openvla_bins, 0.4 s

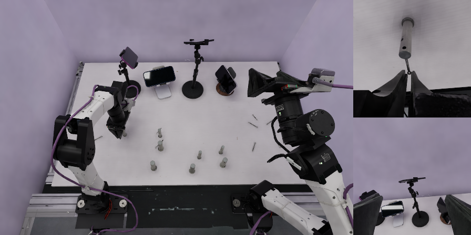R 246 -119 617, -10 -96 26, 93 0 36, 86. L -247 75 998, 0 52 86, 97 19 -12, 5. Camera 960, 0 -52 -85

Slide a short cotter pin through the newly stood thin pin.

128 128 128 128 128 128 255 128 126 129 128 128 127 0
